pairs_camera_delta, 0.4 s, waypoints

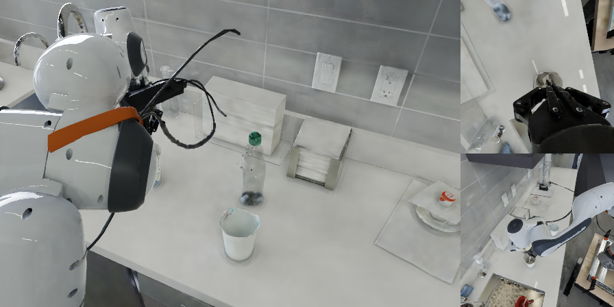R -223 -23 985, 9 82 56, -72 44 -53, 6. Camera 950, 0 -75 -66

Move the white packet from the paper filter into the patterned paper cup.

position x=-2 y=+21 z=+20 rotation rx=+1.5 ry=+1.0 rz=+0.7 grip=-6
